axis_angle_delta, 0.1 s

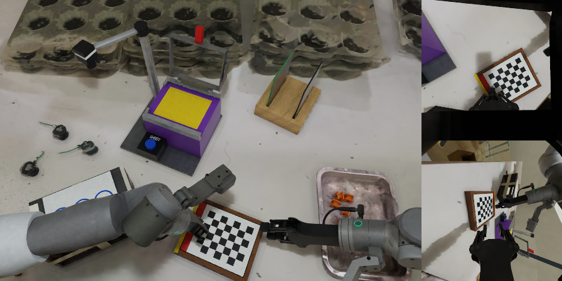R 283 -105 104, 20 85 -49, 19 45 87, 35. L 323 42 50, 21 -27 -94, -77 -64 1, 0. Camera 125 21 752, 51 -1 -86, -3 -100 0

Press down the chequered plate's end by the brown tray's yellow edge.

right position: -2.1 0.8 -0.4; rotation: 0.81 0.59 -0.01 1.8; gripper: 3.6
left position: 0.0 0.2 -0.1; rotation: 0.96 -0.27 -0.10 0.4
